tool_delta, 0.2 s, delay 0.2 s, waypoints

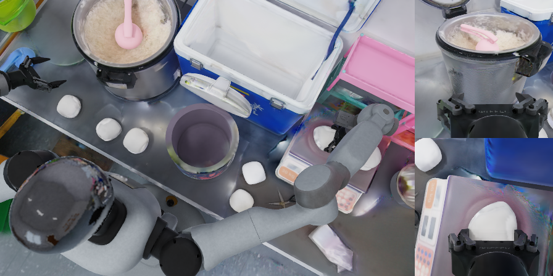R 446 1280 333, -16 99 6, 35 0 94, 79. L -508 1110 539, 64 58 51, 63 -1 -78, 102. Camera 1397, 0 97 26, 100 0 0

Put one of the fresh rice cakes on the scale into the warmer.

R502499488500501500493
